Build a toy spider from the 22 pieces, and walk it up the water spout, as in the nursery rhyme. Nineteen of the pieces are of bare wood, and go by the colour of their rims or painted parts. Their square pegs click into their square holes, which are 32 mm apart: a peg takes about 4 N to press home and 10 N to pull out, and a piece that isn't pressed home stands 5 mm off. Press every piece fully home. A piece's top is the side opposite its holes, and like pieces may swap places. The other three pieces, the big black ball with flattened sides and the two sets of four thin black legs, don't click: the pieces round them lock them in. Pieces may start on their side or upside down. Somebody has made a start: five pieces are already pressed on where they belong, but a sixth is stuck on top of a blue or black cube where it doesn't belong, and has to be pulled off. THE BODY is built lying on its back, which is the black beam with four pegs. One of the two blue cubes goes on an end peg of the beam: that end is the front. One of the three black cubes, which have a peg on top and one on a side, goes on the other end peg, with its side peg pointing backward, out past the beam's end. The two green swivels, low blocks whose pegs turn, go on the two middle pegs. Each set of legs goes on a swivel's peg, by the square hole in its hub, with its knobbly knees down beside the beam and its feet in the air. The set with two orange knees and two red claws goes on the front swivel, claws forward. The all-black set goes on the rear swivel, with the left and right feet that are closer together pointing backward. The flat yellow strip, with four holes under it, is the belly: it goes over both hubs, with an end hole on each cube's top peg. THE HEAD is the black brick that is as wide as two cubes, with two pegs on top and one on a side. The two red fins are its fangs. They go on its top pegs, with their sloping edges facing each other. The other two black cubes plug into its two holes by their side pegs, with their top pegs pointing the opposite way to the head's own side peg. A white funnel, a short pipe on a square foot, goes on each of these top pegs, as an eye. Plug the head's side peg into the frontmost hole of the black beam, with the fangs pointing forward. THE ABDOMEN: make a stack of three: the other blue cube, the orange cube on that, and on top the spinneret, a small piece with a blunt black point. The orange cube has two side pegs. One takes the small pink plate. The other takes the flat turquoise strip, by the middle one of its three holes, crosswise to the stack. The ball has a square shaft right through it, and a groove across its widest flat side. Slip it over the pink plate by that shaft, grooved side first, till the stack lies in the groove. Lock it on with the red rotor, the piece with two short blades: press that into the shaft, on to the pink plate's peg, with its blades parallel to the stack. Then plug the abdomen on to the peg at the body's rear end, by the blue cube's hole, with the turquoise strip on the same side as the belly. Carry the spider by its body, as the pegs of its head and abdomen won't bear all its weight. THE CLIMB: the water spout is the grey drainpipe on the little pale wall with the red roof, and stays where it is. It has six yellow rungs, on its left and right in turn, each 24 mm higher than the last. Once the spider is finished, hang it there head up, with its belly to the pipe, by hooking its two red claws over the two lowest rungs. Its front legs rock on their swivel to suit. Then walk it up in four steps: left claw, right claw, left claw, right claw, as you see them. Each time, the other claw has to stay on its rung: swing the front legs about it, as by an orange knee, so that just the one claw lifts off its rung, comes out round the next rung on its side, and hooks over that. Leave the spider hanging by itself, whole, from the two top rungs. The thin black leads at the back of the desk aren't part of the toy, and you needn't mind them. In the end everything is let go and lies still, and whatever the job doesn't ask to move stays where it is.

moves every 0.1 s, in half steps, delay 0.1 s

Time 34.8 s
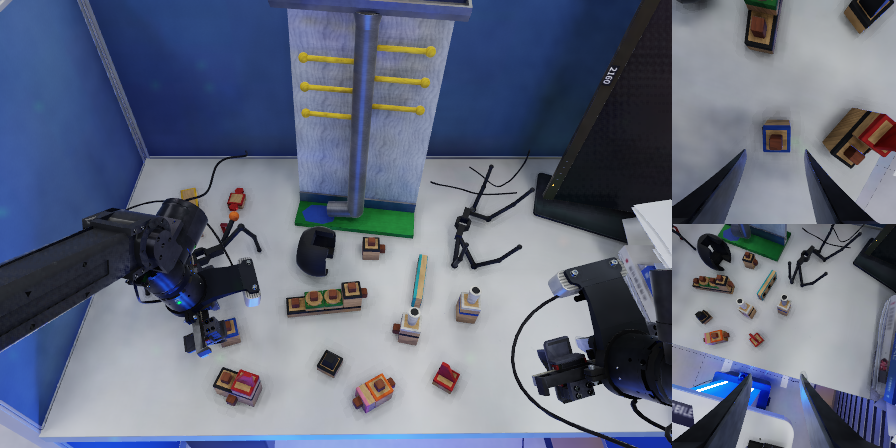C549 R566624312484580557597501525049 L457663340526596509528501404057

R503496500
R501496498
R501496498
hold
hold
hold
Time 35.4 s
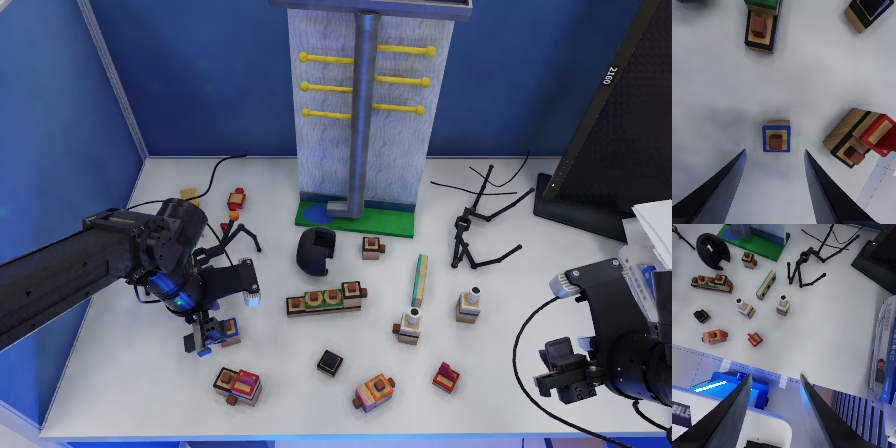C549 R567623312484580558597500526049 L457663340526596509528501404057

hold
L504514501
L507526504
L507524504
L506524505
L506522505
